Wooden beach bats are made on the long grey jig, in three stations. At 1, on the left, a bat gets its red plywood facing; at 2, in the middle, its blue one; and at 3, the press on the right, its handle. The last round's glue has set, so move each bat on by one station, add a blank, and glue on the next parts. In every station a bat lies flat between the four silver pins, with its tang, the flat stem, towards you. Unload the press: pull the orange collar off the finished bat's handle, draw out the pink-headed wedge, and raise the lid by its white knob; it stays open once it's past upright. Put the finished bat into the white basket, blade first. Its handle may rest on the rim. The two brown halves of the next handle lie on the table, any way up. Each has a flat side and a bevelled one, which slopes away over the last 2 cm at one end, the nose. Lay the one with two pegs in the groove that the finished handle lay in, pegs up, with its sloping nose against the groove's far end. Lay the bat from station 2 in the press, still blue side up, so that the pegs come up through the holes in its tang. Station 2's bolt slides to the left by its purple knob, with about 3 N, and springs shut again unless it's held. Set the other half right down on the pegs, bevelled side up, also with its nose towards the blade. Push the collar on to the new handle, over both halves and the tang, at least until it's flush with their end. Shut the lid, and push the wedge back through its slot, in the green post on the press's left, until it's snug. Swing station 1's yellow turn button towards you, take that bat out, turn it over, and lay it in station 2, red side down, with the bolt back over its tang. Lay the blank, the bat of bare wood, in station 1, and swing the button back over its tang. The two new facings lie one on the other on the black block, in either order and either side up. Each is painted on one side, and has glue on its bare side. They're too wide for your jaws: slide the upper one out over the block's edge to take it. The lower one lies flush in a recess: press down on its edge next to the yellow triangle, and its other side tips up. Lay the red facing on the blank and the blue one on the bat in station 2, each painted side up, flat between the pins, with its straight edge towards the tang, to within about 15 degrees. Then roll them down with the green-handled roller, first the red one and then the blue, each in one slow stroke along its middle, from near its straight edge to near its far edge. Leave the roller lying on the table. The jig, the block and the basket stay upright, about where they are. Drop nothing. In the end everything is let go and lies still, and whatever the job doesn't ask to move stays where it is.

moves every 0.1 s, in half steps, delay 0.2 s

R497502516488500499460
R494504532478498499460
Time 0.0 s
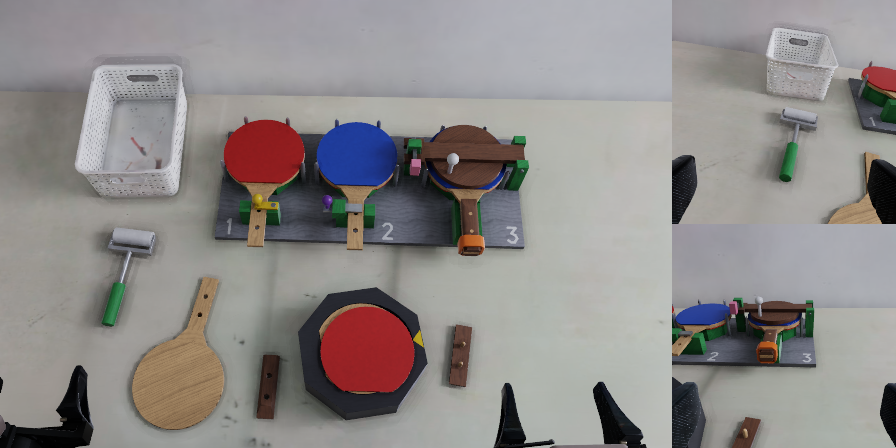C562 R559688297498519598600503502100 L409694304499529596599489504100

R491502549472498500472
R492496557472498498491
R490500567470498498500
R489504575468498498500
R487512583468498500500
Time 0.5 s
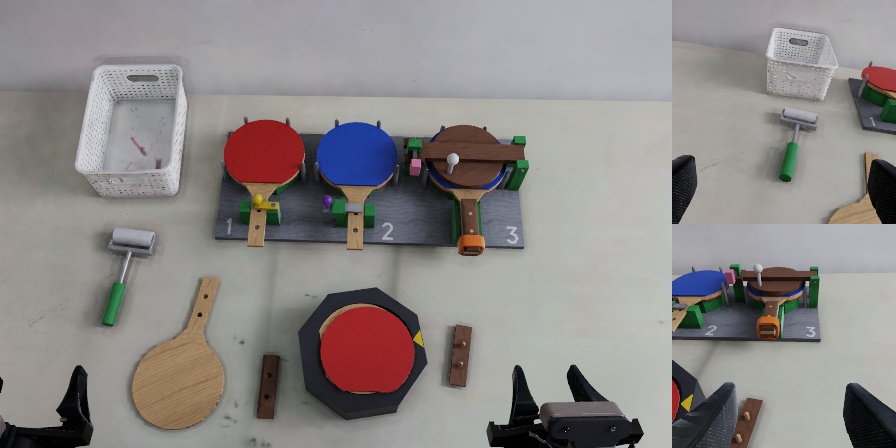C562 R559691304497538592600504502058 L409694304499529596599489504100

R486516587470500500500
R490512565480500499500
R490516565480500499500
R489522569478500499500
R489524571478500499500
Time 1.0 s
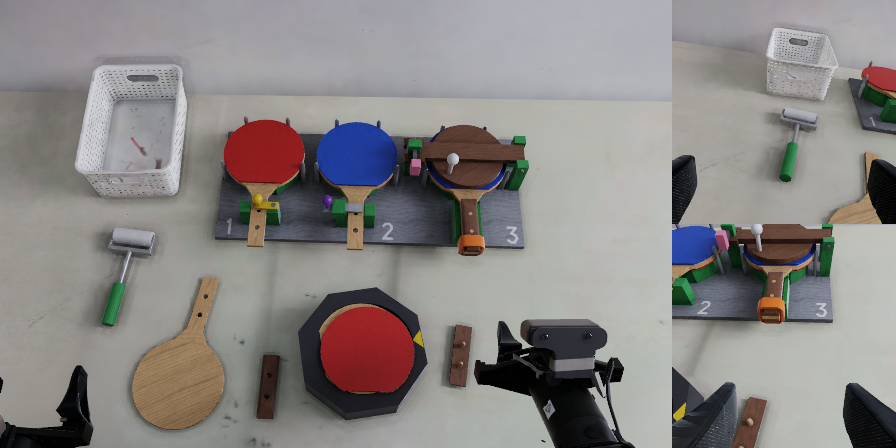C562 R556695318495558581600505502058 L409694304499529596599489504100

R487528571478500497500
R487536573476500498500
R485540577474502498500
R485542577474502498500
R483544575476502498500
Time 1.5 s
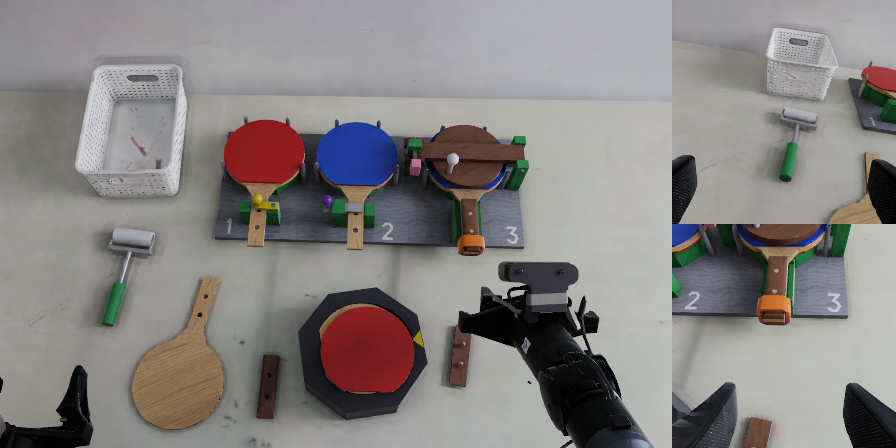C562 R554702333496571570600505501058 L409694304499529596599489504100

R485546575476502498500
R489534553484502497500
R489536551484502497500
R489540551486502497500
R489542553486502497500
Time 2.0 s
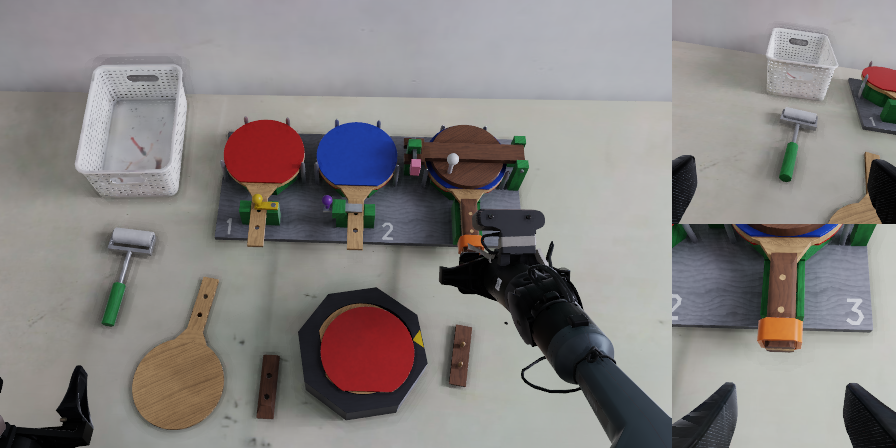C562 R551710347498581558600503499058 L409694304499529596599489504100

R495540544490502497500
R498536534494502496500
R500532528
R501522522
R499516520
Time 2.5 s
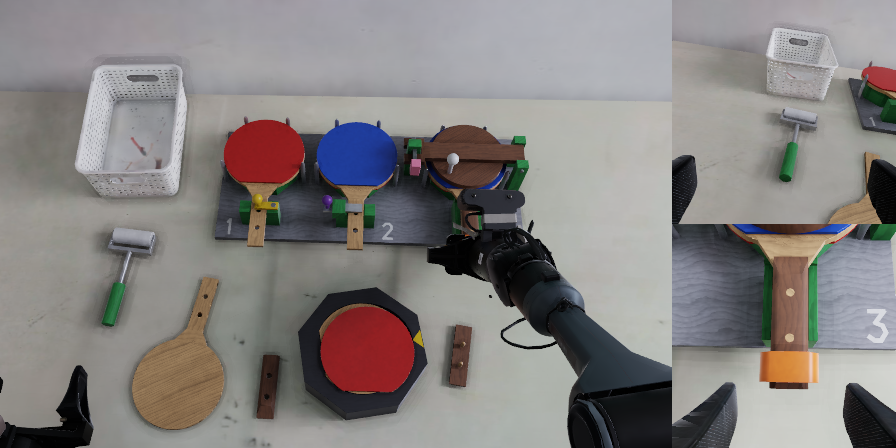C562 R549719355499586551600502497058 L409694304499529596599489504100

R499512520
R499512518
R499512518
R499510518
R499510518
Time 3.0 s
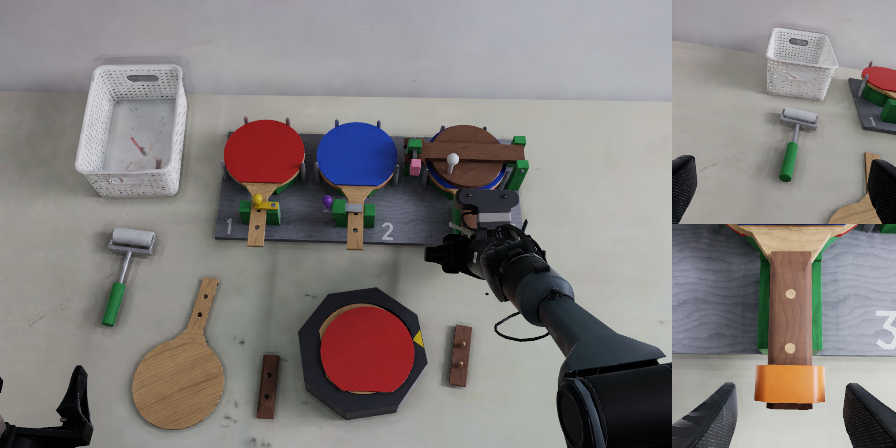C562 R549723357500586550600502497058 L409694304499529596599489504100

R499506516
R499502512
R501498510
R501498508
R501496508
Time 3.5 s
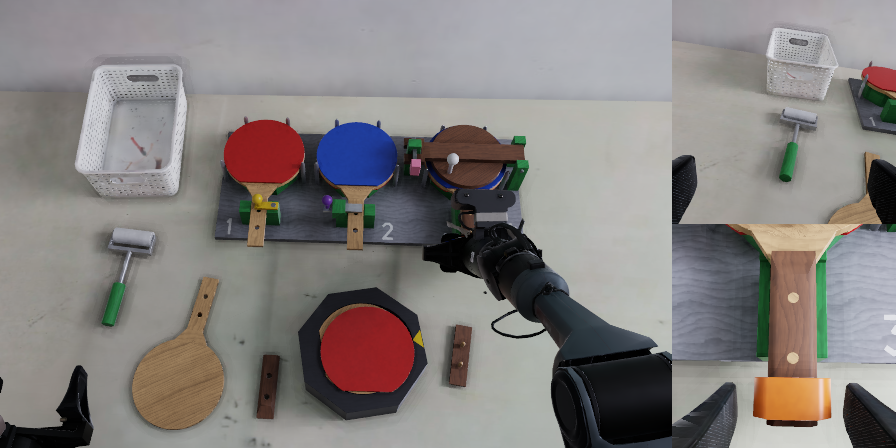C562 R549725359500586550600502497058 L409694304499529596599489504100

R499496508
R498498506
R500498504
hold
hold
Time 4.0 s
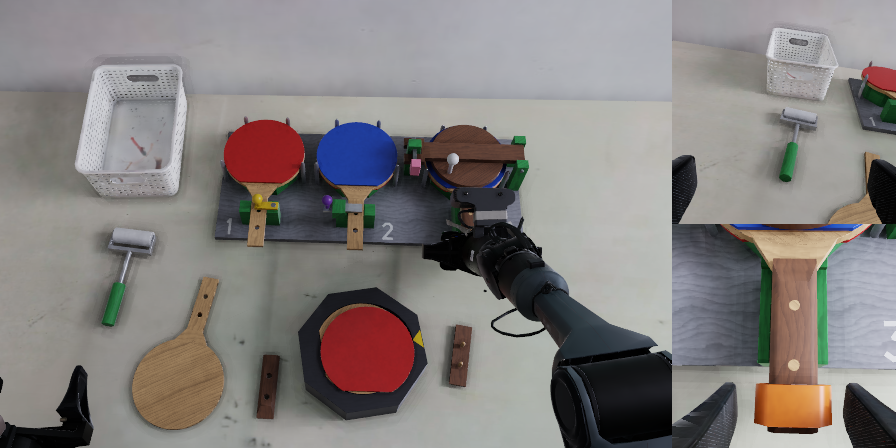C562 R548725359500586551600501498058 L409694304499529596599489504100

hold
R500500500500500498460
R500500500500500498460
R500500500500502500460
R500502500498502500465
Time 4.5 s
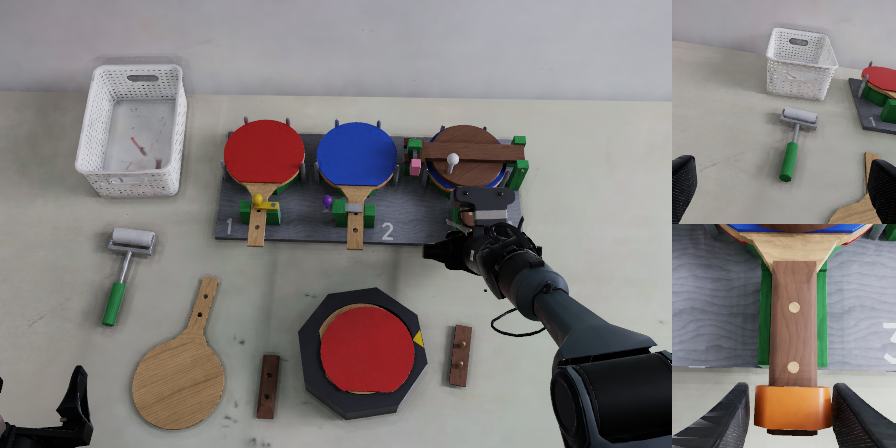C562 R549725360500586552600501498040 L409694304499529596599489504100

R500502500498502500465
R500502498498500500465
R501502482
R500500468
R499500456
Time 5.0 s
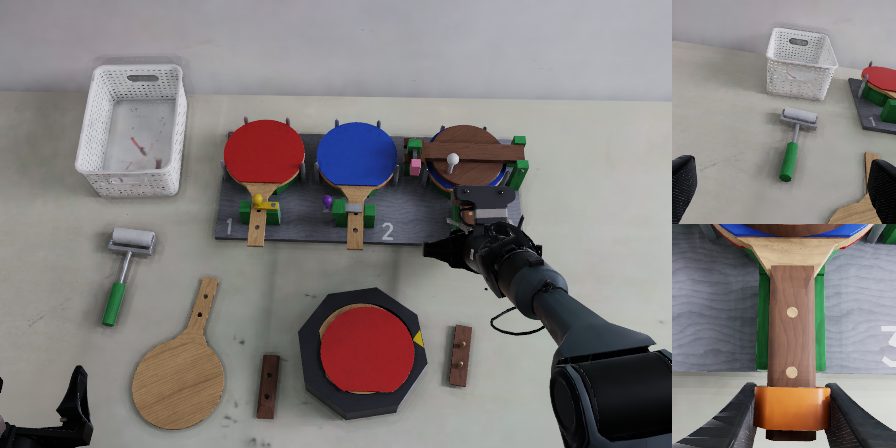C562 R549725360501586552600501497035 L409694304499529596599489504100

R499502452
R501496454
R505492456498500502490
R524466466500502498490
R540446475
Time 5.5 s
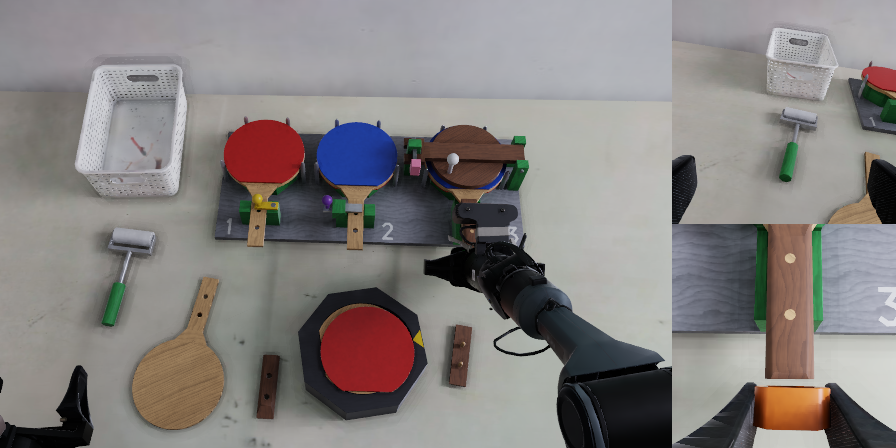C562 R549725352501587550600501497035 L409694304499529596599489504100

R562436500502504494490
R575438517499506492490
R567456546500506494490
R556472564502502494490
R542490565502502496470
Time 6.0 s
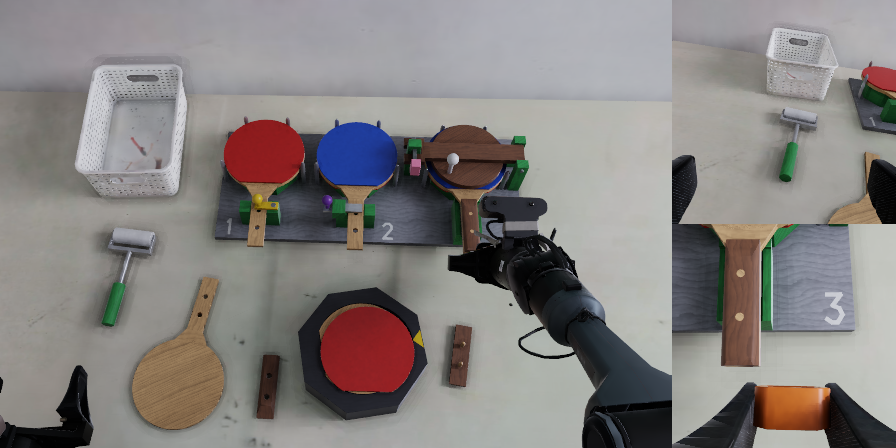C562 R558716352505586550600498494032 L409694304499529596599489504100

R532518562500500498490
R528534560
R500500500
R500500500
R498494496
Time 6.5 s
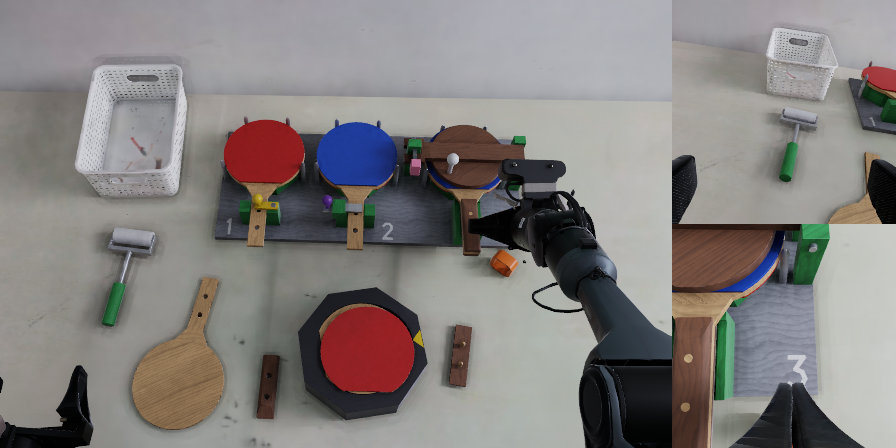C562 R565716365507586551600496494000 L409694304499529596599489504100

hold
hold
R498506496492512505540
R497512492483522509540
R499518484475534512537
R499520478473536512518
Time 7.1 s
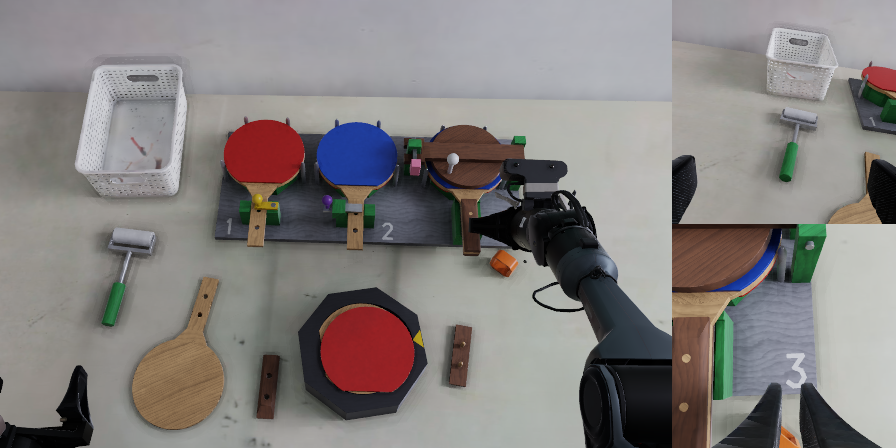C562 R565716364507587550600497491020 L409694304499529596599489504100

R498522476471538512505
R498522476471538512500
R498522474471540512500
R494520472471540512500
R495514478481528509500
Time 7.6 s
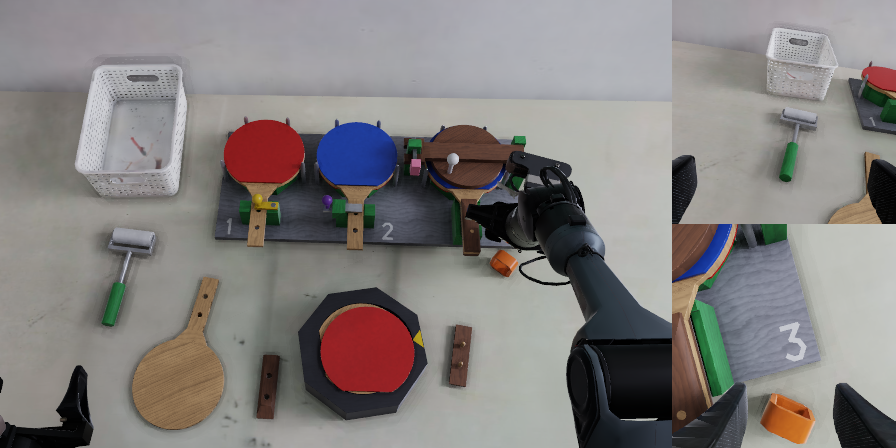C562 R565719362510594533595501469047 L409694304499529596599489504100

R493514480483526509500
R495514482483526509500
R495512482481526509500
R495514480481528509500
R493514480481528509500
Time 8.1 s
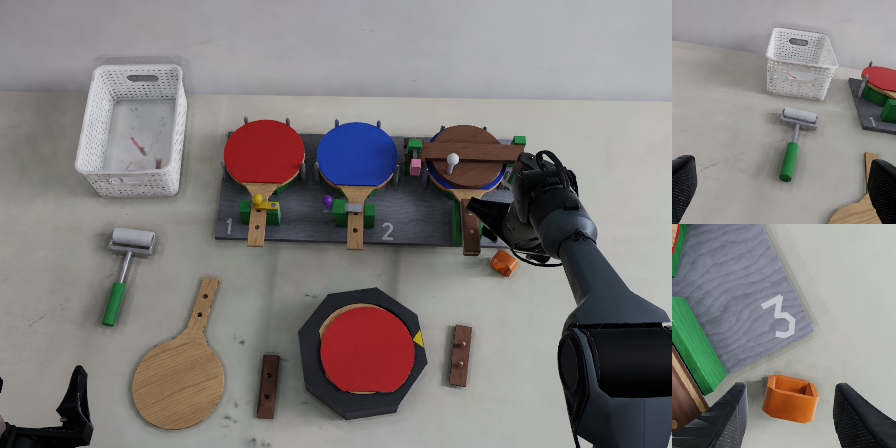C562 R564722358510598517586500449047 L409694304499529596599489504100

R493514480481528509500
R495510484484520507500
R499506488490512505500
R501502492494506502500
R502502494
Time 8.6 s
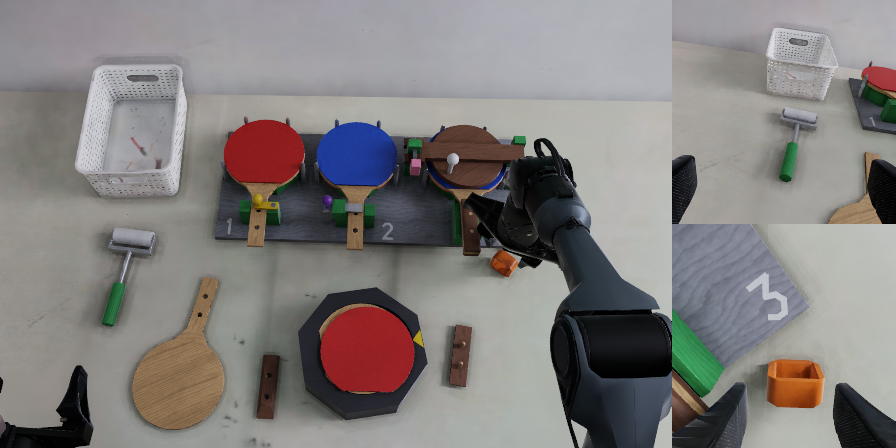C562 R562724356507600506578498437047 L409694304499529596599489504100

R502502494
R501502492
R504500494
R502500496
hold
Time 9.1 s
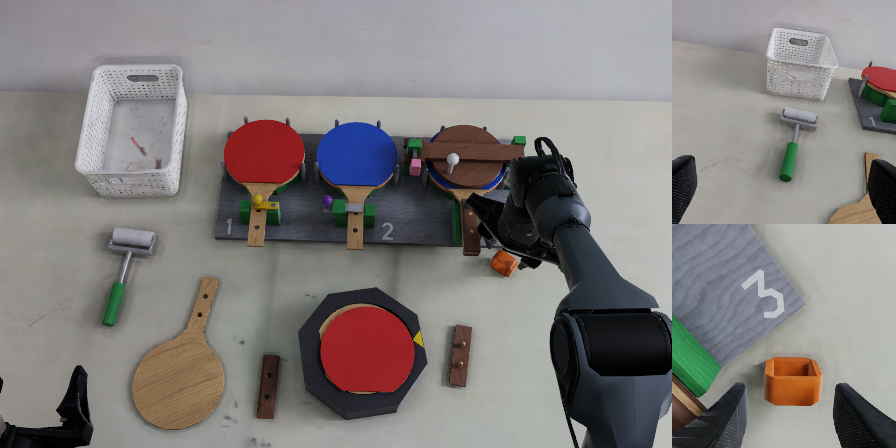C562 R562724356507600504576497436047 L409694304499529596599489504100

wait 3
R500512498498500502500
R502522496496502504500
R502520496
R502524496496502504500
R500524496
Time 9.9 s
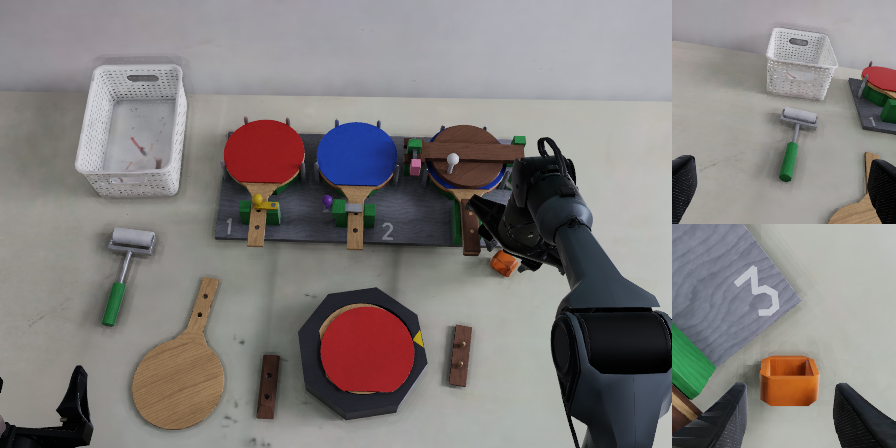C562 R562725355505600502575497434047 L409694304499529596599489504100

R500526496496500504500
R500520498
R500518500
R500518502
R500520502500496502500
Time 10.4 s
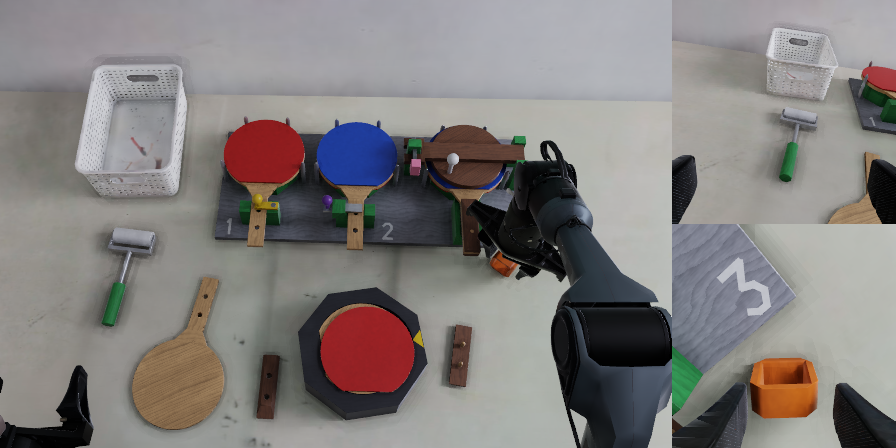C562 R562729354503600499574497432047 L409694304499529596599489504100

R500522500
R502516500
R502510500
R500506500
R500506500
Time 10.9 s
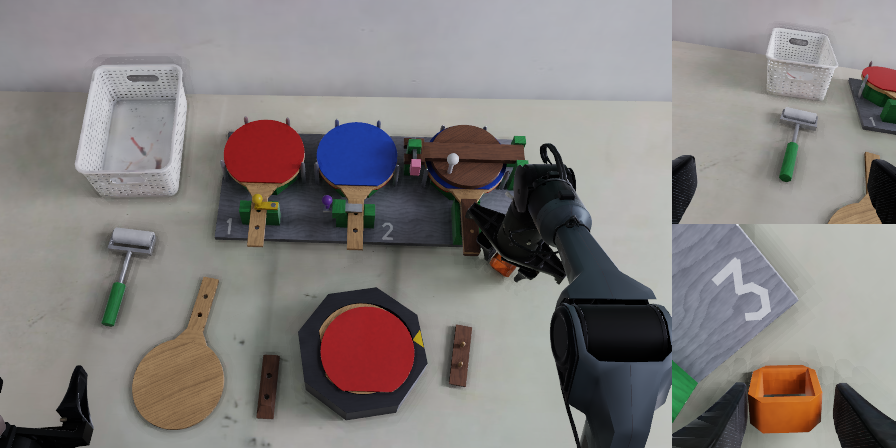C562 R563731354502600498574498433047 L409694304499529596599489504100

R500506500
R500504500
hold
hold
hold
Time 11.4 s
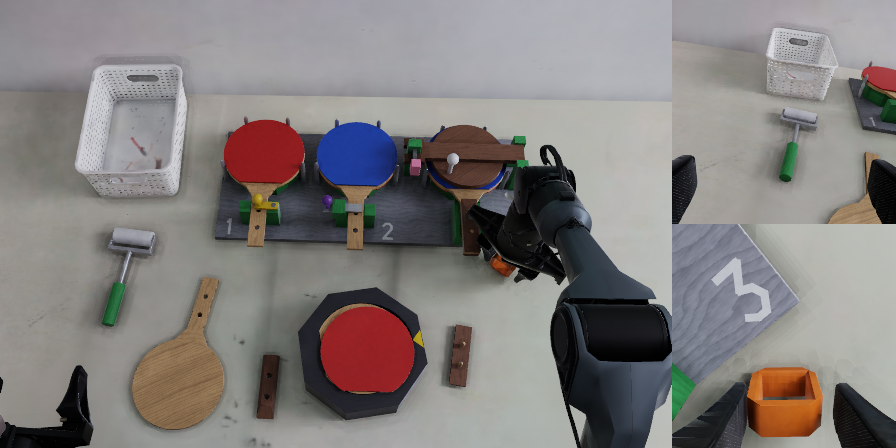C562 R563732354502600499575498433047 L409694304499529596599489504100

R500502500498500500460
R500500500498500500460
R500500500498500500465
R500500502500500500465
R500500502500500500465
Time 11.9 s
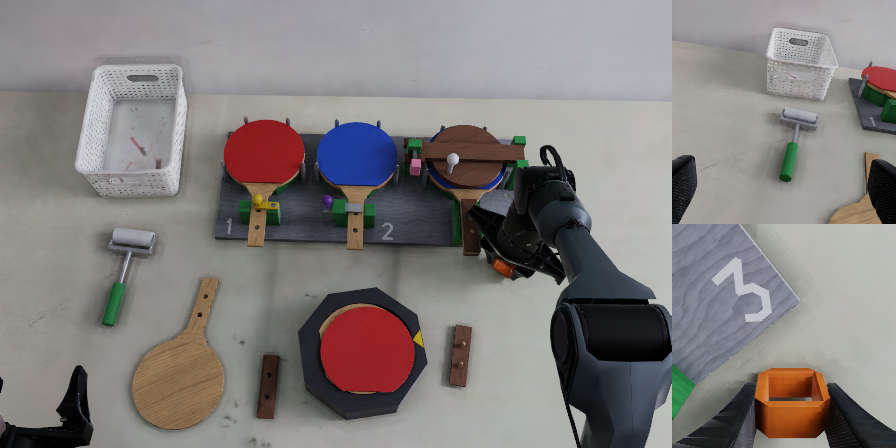C562 R563732354502600499575498434035 L409694304499529596599489504100

R502490502500494500490
R506480500498486500490
R510478499500474500490
R514478499500464500490
R516480501502458500490
